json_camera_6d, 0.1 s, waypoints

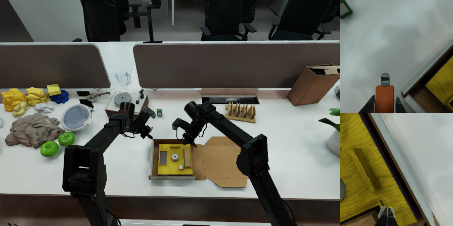R 78 148 875, -32 69 65, 48 -48 73, 0. L -108 86 871, 43 21 88, 71 52 -47, 17. Camera 819, -2 -66 -75
{"right": {"position": [0.078, 0.148, 0.875], "rotation": [-0.814, -0.552, 0.180, 0.485, -0.475, 0.734], "gripper": 0.000}, "left": {"position": [-0.108, 0.086, 0.871], "rotation": [0.559, -0.826, -0.070, 0.712, 0.521, -0.471], "gripper": 0.017}}

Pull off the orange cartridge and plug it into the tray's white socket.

{"right": {"position": [0.078, 0.147, 0.875], "rotation": [-0.814, -0.552, 0.180, 0.485, -0.476, 0.734], "gripper": 0.000}, "left": {"position": [-0.100, 0.099, 0.856], "rotation": [0.603, -0.790, -0.106, 0.648, 0.563, -0.512], "gripper": 0.000}}
